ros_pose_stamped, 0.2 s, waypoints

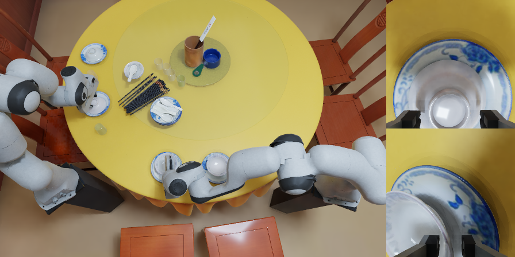R 38 138 43, 38 25 -89, -92 -5 -40, 22. L 444 577 64, 2 0 -100, 98 -18 2, 58. Camera -225 -5 1264, 39 2 -92, 1 -100 -1
right_pose: {position: {x: 0.0381, y: 0.1384, z: 0.0433}, orientation: {x: -0.722, y: 0.652, z: -0.055, w: 0.227}}
right_gripper: {position: 0.0218}
left_pose: {position: {x: 0.4437, y: 0.5768, z: 0.0643}, orientation: {x: 0.770, y: 0.639, z: 0.006, w: 0.006}}
left_gripper: {position: 0.0575}

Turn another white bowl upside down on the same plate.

right_pose: {position: {x: 0.0429, y: 0.1490, z: 0.0360}, orientation: {x: -0.724, y: 0.648, z: -0.047, w: 0.230}}
right_gripper: {position: 0.0229}
left_pose: {position: {x: 0.4483, y: 0.5774, z: 0.0570}, orientation: {x: 0.773, y: 0.635, z: 0.008, w: 0.003}}
left_gripper: {position: 0.0557}
